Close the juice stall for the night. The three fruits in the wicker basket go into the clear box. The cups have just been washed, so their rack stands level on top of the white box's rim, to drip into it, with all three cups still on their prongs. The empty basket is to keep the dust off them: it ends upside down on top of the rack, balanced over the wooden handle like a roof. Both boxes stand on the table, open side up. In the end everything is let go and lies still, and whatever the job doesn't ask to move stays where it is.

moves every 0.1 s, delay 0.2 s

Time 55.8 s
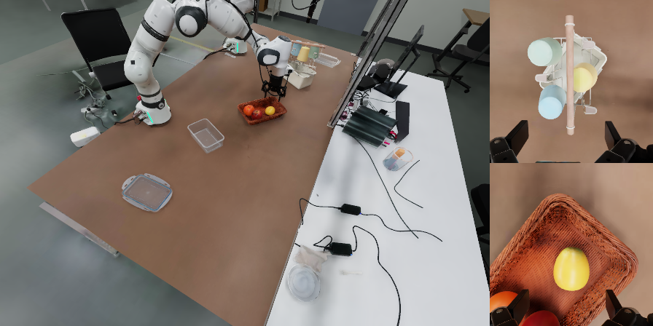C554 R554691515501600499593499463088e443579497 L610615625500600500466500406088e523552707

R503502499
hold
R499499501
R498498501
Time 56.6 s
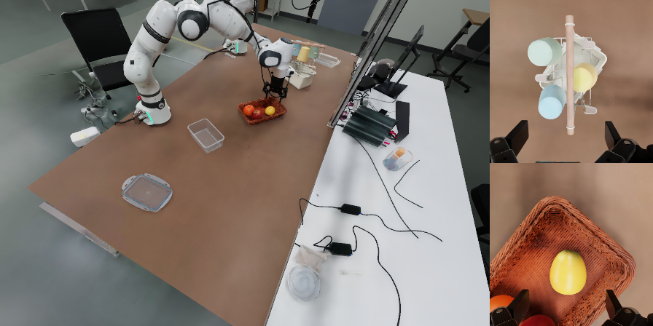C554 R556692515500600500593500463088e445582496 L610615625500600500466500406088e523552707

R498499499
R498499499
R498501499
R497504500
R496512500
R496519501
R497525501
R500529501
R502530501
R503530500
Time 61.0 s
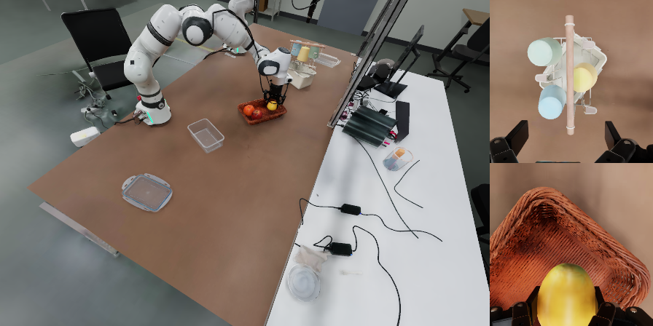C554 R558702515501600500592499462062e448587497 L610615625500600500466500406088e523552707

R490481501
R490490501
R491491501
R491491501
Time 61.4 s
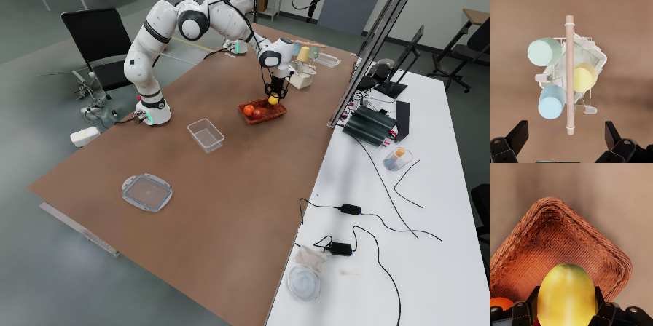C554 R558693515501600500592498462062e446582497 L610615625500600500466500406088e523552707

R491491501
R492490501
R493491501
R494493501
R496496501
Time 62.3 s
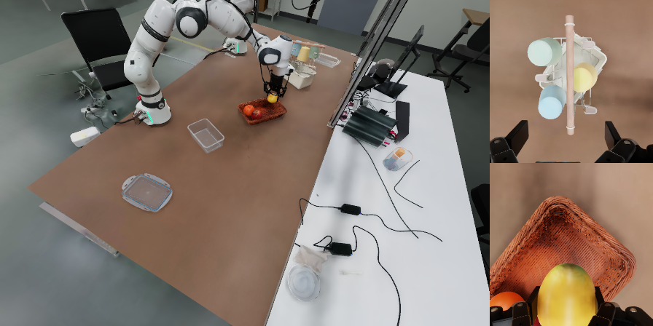C554 R555690515500600499593500462062e444580497 L610615625500600500466500406088e523552707

R502501501
R502501501
R503501501
R503501500
R503501500
R503501500
R502500497e501501498
R498499488501501500490e498496494
R492496475501503500490e493489489
R483493460501505500490e486480483
R472490446501506500490e477469477
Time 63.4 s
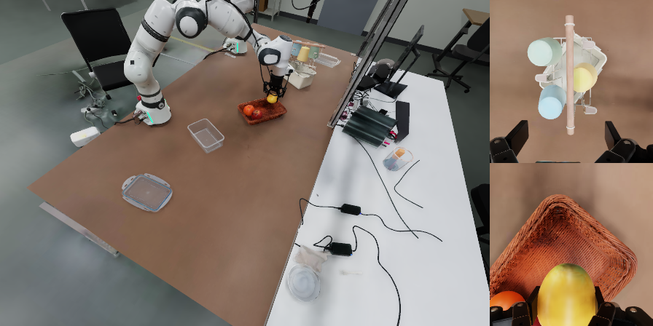C554 R555690514500600499592500462062e444579496 L610615625500600500466500406088e523552707

R458486435501508500490e466460473
R445484428501509500490e456453472
R431483424501509499490e446449472
R419484424501509499490e438448474
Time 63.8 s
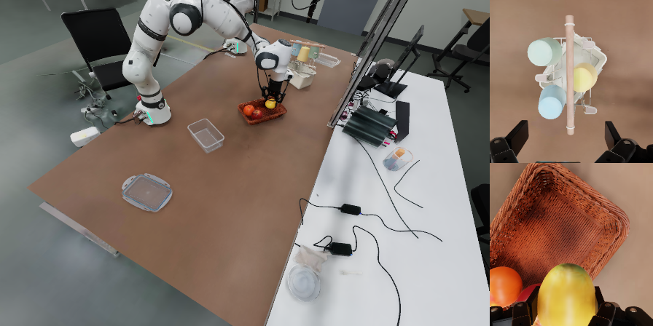C554 R551690500499600499589500455062e441576491 L610615625500600500466500406088e523552707

R407487427501510499490e430449477
R397490432501510499490e425452482
R391494439501511499490e421457488
R387497448500510499490e419462495
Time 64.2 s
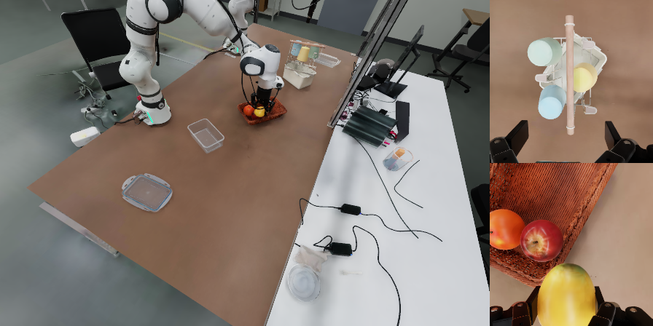C554 R530686473499600499582501442062e426562482 L610615625500600500466500406088e523552707

R387500457500510498490e419468502
R389503466500510498490e421473508
R394505475500509498490e425479513
R402506483500509498490e430484516
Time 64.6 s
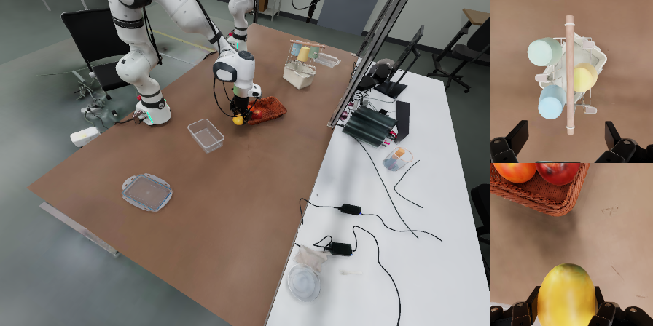C554 R500687455498600500573501432062e407552479 L610615625500600500466500406088e523552707

R414506489500508498490e437489518
R428505493500506497490e446493518
R444503495500504497490e456496517
R461500497500503497490e466497513
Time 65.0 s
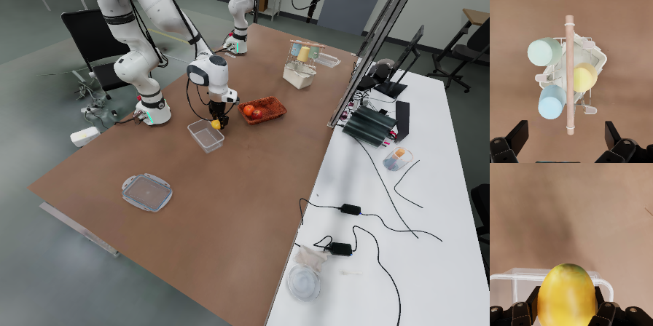C554 R472691450497600500566502425062e390548482 L610615625500600500466500406088e523552707

R478498499500501497490e477499510
R490496499
R496496499
R498496499
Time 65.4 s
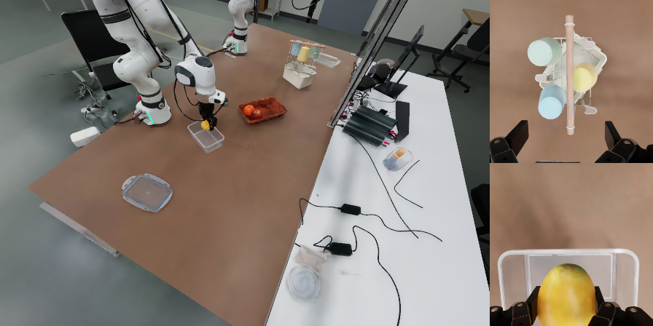C554 R461692449498600500563501422062e383547485 L610615625500600500466500406088e523552707

R498496499
R498496499
R497496499
R497497500
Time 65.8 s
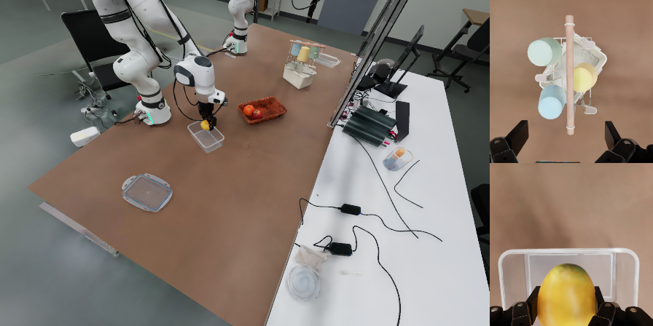C554 R461692449498600499563501422062e382547485 L610615625500600500466500406088e523552707

R498498501
R500499502
R501500502
R502500501
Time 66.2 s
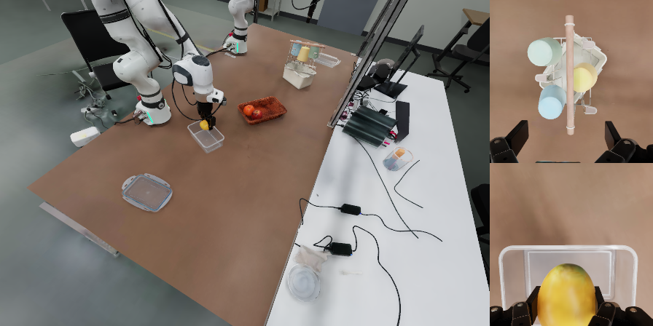C554 R460691448500600499564499423062e380547486 L610615625500600500466500406088e523552707

R502501501
hold
hold
hold
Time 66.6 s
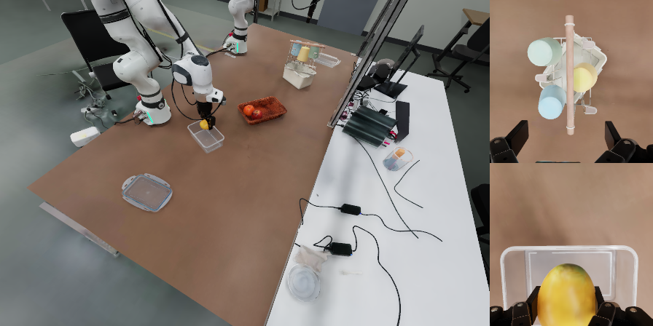C554 R460691449500600500563500423062e379547486 L610615625500600500466500406088e523552707

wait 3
R500504500
R499508501
R498516501
R497525501
R497531501
R498535501
R499536500
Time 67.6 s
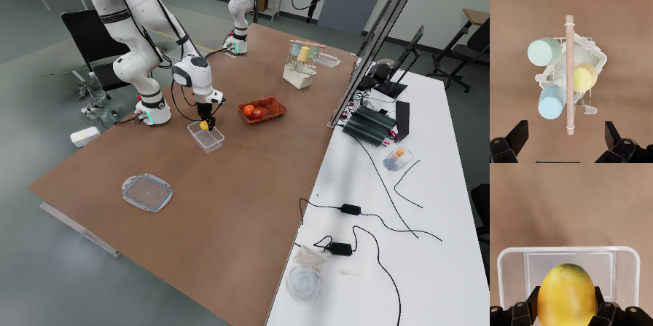C554 R460694449501600499563499423062e382547485 L610615625500600500466500406088e523552707

R499535500
R499535499
R499534499
R500533499
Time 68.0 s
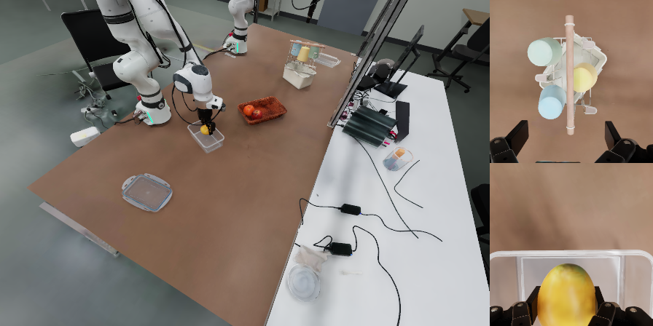C554 R459702449501600500563499423062e391548481 L610615625500600500466500406088e523552707

R500532498
R501526498
R501521497
R502514497
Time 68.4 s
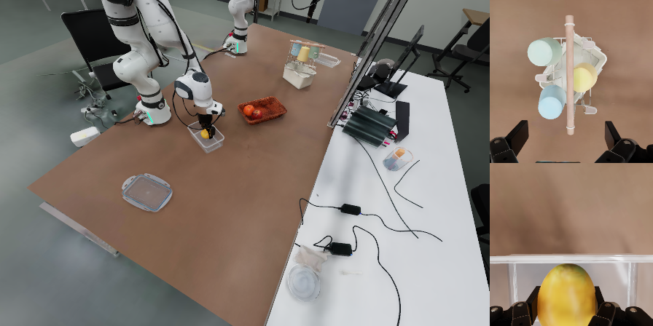C554 R459711450501600500563499423062e399550476 L610615625500600500466500406088e523552707

R502509496
R502505497
R501504497
R500503497
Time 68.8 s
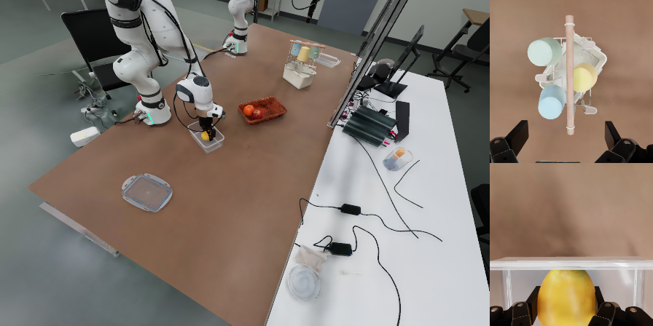C554 R459714450501600500563500423062e404552474 L610615625500600500466500406088e523552707

R500503497
R500503497500500501522
R500503498500499501522
R500503499500499501522
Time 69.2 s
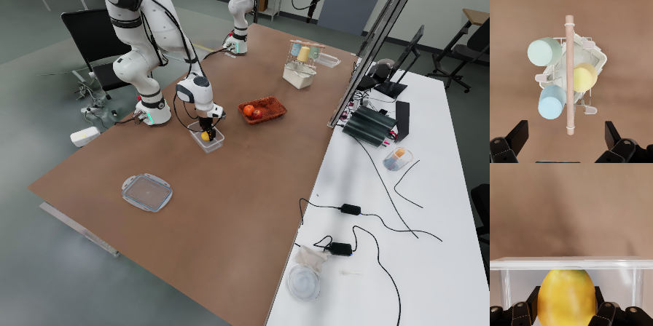C554 R459714449501600500563500422062e404552474 L610615625500600500466500406088e523552707

R500502499499499501517
hold
hold
R500499502
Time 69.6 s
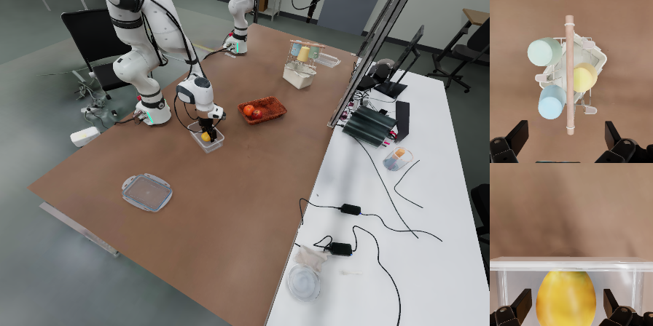C554 R459715449500600500564500423084e405552473 L610615625500600500466500406088e523552707

R500499503
R500499503
R500499502
hold
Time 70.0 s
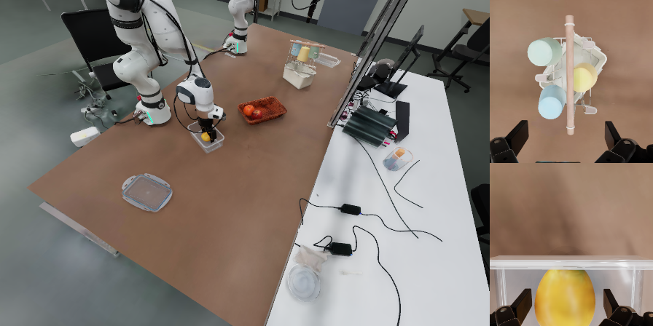C554 R459715448499600499564500423084e406552473 L610615625500600500466500406088e523552707

hold
R499492500
R499485500
R499465500
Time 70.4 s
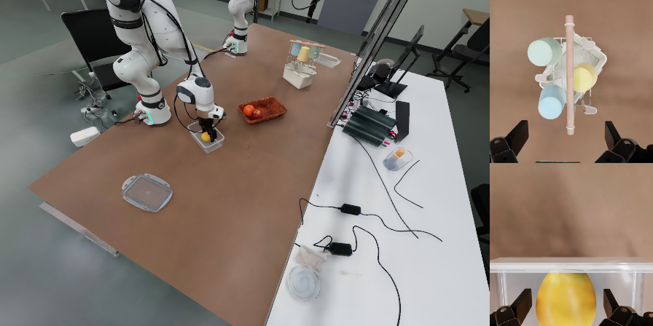C554 R460715449499600499564500423084e405552474 L610615625500600500466500406088e523552707

R499447500
R499431501500500499505
R499422502500500498505
R497433504501500498505
R496447506
